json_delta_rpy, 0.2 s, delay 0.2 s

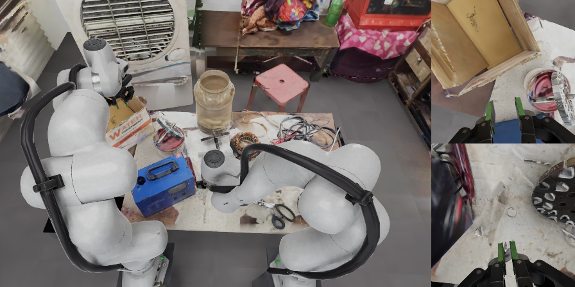R 302 49 102, 14 3 -99, 26 -97 1, 12. L 563 441 335, 16 7 -98, 42 -91 0, 34. Camera -173 37 1170, 55 0 -83, 3 -100 2

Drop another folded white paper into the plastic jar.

{"right": {"position": {"x": 35.8, "y": -2.4, "z": 35.5}, "rotation": {"roll": -0.2, "pitch": 2.0, "yaw": -0.1}, "grip": 0.00}, "left": {"grip": 0.39}}
